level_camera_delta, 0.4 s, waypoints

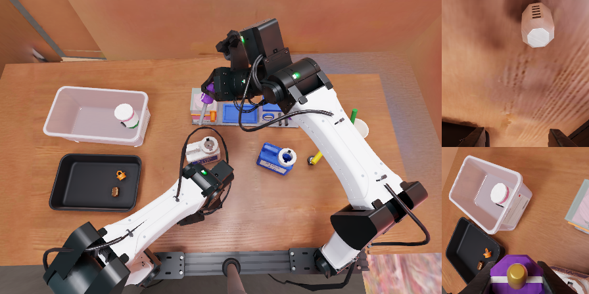R -32 489 334, -71 62 31, 70 60 40, 27. L -124 719 80, -38 92 -5, 24 4 -97, 41. Camera 801, -1 94 35, 100 1 0

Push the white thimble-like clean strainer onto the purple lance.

R500500500500500500473 L568511494494542512501
